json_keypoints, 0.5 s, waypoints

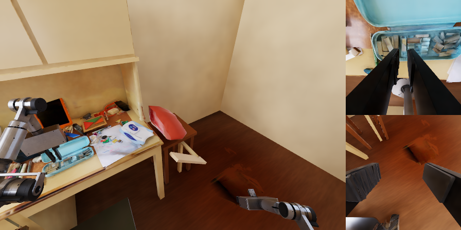R 615 -399 -186, 51 1 -86, 0 -100 -1, 72. L 694 563 72, 0 0 -100, 58 -82 0, 14. Base. Camera 252 -2 627, 82 0 -57, 0 -100 0
{"right": {"points": [554.2, -399.7, -82.7, 614.9, -352.8, -185.8, 615.1, -444.8, -186.5]}, "left": {"points": [694.2, 562.9, 192.0, 703.7, 548.7, 72.0, 683.8, 576.7, 72.0]}, "base": [0.0, 0.0, 0.000]}

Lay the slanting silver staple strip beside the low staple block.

{"right": {"points": [554.2, -399.7, -82.6, 614.9, -352.9, -185.8, 615.0, -444.9, -186.5]}, "left": {"points": [679.2, 557.0, 225.2, 694.3, 536.8, 105.2, 665.3, 577.4, 105.1]}}
